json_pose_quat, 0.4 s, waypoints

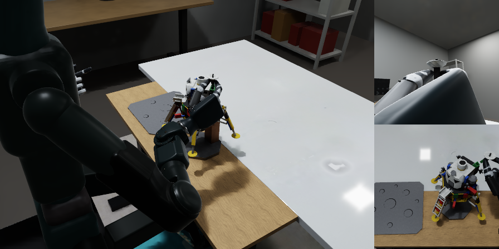R 465 -121 315, 59 51 62, 67 -74 -3, 9, tips -31 67 212, -23 95 205, -28 67 143, -46 80 131, -69 90 130. L 183 286 260, 67 -36 65, 73 47 -49, 68, tips 2 46 219, -3 132 213, 16 74 153, 34 84 140, 58 94 142. Camera -34 -789 747, 42 69 -58, 85 -52 -1
{"right": {"position": [0.465, -0.121, 0.315], "rotation": [0.330, -0.412, -0.144, -0.837], "gripper": 0.009, "thumb": [-0.031, 0.067, 0.212], "index": [-0.023, 0.095, 0.205], "middle": [-0.028, 0.067, 0.143], "ring": [-0.046, 0.080, 0.131], "little": [-0.069, 0.090, 0.130]}, "left": {"position": [0.183, 0.286, 0.260], "rotation": [0.749, -0.043, 0.417, -0.513], "gripper": 0.068, "thumb": [0.002, 0.046, 0.219], "index": [-0.003, 0.132, 0.213], "middle": [0.016, 0.074, 0.153], "ring": [0.034, 0.084, 0.140], "little": [0.058, 0.094, 0.142]}}

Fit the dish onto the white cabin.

{"right": {"position": [0.465, -0.118, 0.312], "rotation": [0.335, -0.416, -0.140, -0.833], "gripper": 0.000}, "left": {"rotation": [0.750, -0.044, 0.416, -0.513], "gripper": 0.073, "thumb": [0.002, 0.047, 0.219]}}
